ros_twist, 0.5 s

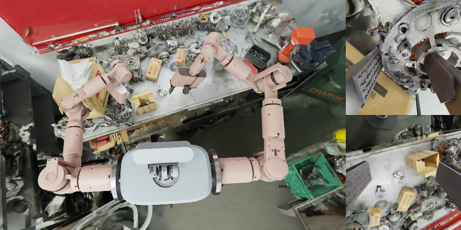R 430 -76 339, -4 35 -94, -8 93 35, 81. L 457 310 164, -21 27 -94, -76 -65 -1, 51. Camera -29 -20 1253, 34 -2 -94, -6 -100 0

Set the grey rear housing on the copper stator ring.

right_twist: {linear: {x: 0.000, y: 0.000, z: 0.000}, angular: {x: 0.00, y: 0.00, z: 0.00}}
right_gripper: {position: 0.082}
left_twist: {linear: {x: 0.005, y: 0.005, z: -0.016}, angular: {x: 0.00, y: 0.00, z: 0.00}}
left_gripper: {position: 0.010}
